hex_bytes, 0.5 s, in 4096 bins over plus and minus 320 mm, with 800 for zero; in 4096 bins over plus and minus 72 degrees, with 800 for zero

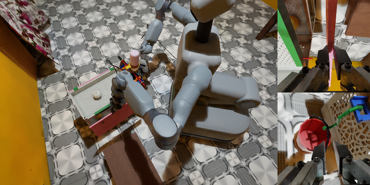R 0 1187 803, -23 71 -67, -81 -52 -27, 15. L -172 943 392, -33 92 -23, 59 1 -81, 8. Camera 1366, 0 87 50, 100 0 0

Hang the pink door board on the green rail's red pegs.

800800800800800800D8A7FD7AA7FC800800800FFF
